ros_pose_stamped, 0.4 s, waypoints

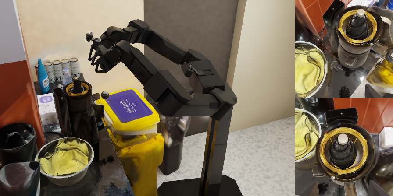R 675 -60 469, 68 18 -71, 26 -97 1, 49. L 639 103 513, 55 -42 -72, -61 -79 0, 36. Base. Camera 631 1445 1262, -12 -82 -56, -99 15 0
right_pose: {position: {x: 0.6746, y: -0.0601, z: 0.4693}, orientation: {x: -0.917, y: -0.121, z: -0.377, w: 0.047}}
right_gripper: {position: 0.0492}
left_pose: {position: {x: 0.6391, y: 0.1032, z: 0.5130}, orientation: {x: 0.878, y: -0.298, z: 0.355, w: 0.118}}
left_gripper: {position: 0.0356}
base: {forward: 0.0000, left: 0.0000, turn_left: 0.000}

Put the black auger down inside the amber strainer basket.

right_pose: {position: {x: 0.6746, y: -0.0612, z: 0.4705}, orientation: {x: -0.917, y: -0.121, z: -0.378, w: 0.043}}
right_gripper: {position: 0.0501}
left_pose: {position: {x: 0.6392, y: 0.1032, z: 0.5129}, orientation: {x: 0.878, y: -0.298, z: 0.355, w: 0.118}}
left_gripper: {position: 0.0374}
